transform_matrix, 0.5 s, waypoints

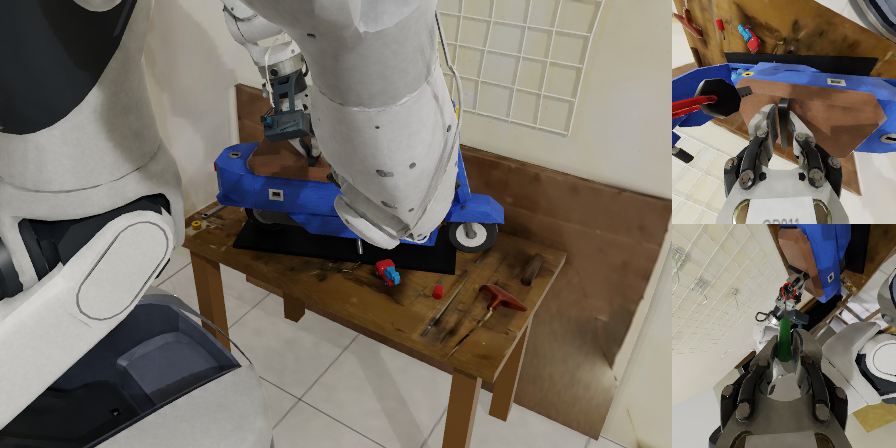R 261 -240 330, 50 81 -30, -66 14 -74, 17. L 367 -25 204, 18 -24 -95, -59 75 -30, 14. Camera -219 -780 684, 54 64 -55, 76 -65 0
right matrix: 0.556 -0.662 0.502 0.261 -0.570 0.136 0.810 -0.240 -0.605 -0.737 -0.302 0.330; gripper: 0.017
left matrix: -0.786 -0.592 0.179 0.367 -0.618 0.747 -0.245 -0.025 0.011 -0.303 -0.953 0.204; gripper: 0.014

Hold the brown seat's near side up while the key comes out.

right matrix: 0.577 -0.651 0.494 0.264 -0.570 0.112 0.814 -0.239 -0.585 -0.751 -0.306 0.337; gripper: 0.003
left matrix: -0.789 -0.589 0.173 0.367 -0.614 0.750 -0.246 -0.025 0.015 -0.301 -0.954 0.204; gripper: 0.000
